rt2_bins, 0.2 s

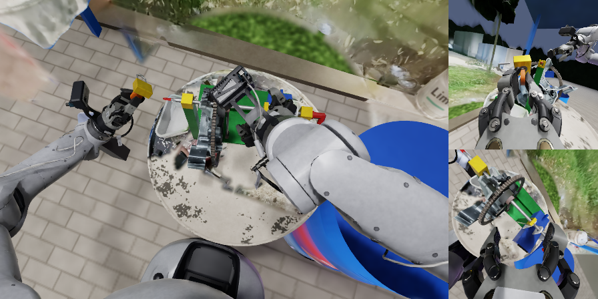R 466 -7 317, 55 36 -75, 77 -57 30, 91. L 475 308 200, 51 -65 56, -86 -44 27, 8. Camera 233 -4 805, 27 8 -96, 28 -96 0

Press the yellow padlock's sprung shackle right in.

0 125 142 127 122 117 142 60 123 125 132 149 109 125 255
